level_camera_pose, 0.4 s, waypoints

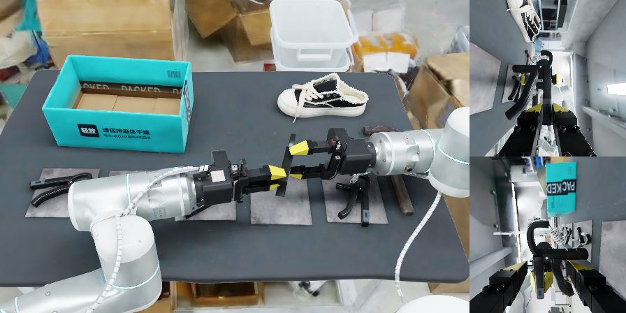R 149 700 561, -99 -1 -12, -1 100 -4, 66. L 114 682 505, 98 2 20, 1 -100 3, 16. Camera 849, 2 77 63, 100 -2 0
R537675390401499488499600496066 L528671376598502520501400503016

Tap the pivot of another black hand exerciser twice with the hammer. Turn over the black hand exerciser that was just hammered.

R536675390401498488499600496012 L529670376598502520501400503000
